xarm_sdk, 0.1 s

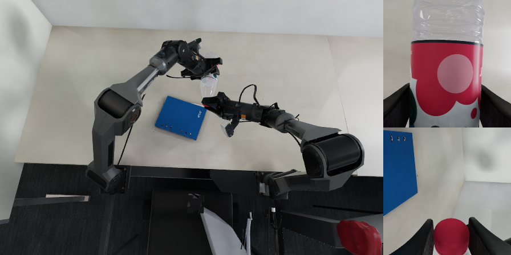R 267 -38 174, 32 88 -35, 14 32 94, 31. L 403 -49 156, 15 -55 -82, 2 -83 55, 59. Camera -41 15 878, 29 0 -96, 3 -100 1
right.set_servo_cartesian([267.3, -38.2, 174.3, 110.7, -1.1, 159.5])
right.set_gripper_position(267)
left.set_servo_cartesian([402.5, -49.1, 156.4, 146.1, -6.5, 5.8])
left.set_gripper_position(509)

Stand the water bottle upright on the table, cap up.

right.set_servo_cartesian([268.3, -39.7, 172.4, 110.9, -1.2, 159.3])
right.set_gripper_position(193)
left.set_servo_cartesian([401.3, -49.3, 156.4, 146.1, -6.4, 5.4])
left.set_gripper_position(850)
